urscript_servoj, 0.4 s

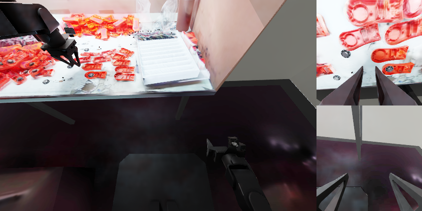R joints 41 9 -3 -116 -1 -3 19, 326 -262 -167, 83 -7 -55, 1 -99 14, 99. L joints 96 -53 -113 76 104 15 -73, 615 396 42, -1 -1 -100, -7 -100 1, 29. Torso joints 160. Base. Camera 220 23 353, 50 1 -87, 0 -100 -1
servoj([0.7136, 0.1494, -0.0517, -2.0179, -0.0184, -0.0463, 0.3241]) # right
rq_move(3) # right
servoj([1.6749, -0.9285, -1.9667, 1.3180, 1.8087, 0.2678, -1.2767]) # left
rq_move(182) # left
set_torso([0.160])
set_base([0.000, 0.000, 0.0000])

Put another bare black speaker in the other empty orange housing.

servoj([1.6660, -0.9260, -1.9679, 1.1337, 1.8014, 0.0986, -1.2957]) # left
rq_move(163) # left
set_base([0.000, 0.000, -0.0002])
